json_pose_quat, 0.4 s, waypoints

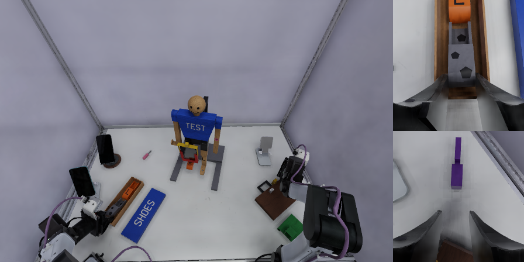R 383 -467 60, 72 -48 -50, -56 -83 0, 35. L 203 350 44, 80 -39 -46, -43 -90 0, 31. Camera -79 -18 836, 69 -1 -72, -2 -100 0
{"right": {"position": [0.383, -0.467, 0.060], "rotation": [0.145, 0.829, -0.253, 0.477], "gripper": 0.035}, "left": {"position": [0.203, 0.350, 0.044], "rotation": [0.116, 0.834, -0.191, 0.504], "gripper": 0.031}}

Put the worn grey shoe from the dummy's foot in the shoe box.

{"right": {"gripper": 0.036}, "left": {"position": [0.203, 0.348, 0.045], "rotation": [0.118, 0.831, -0.195, 0.508], "gripper": 0.046}}
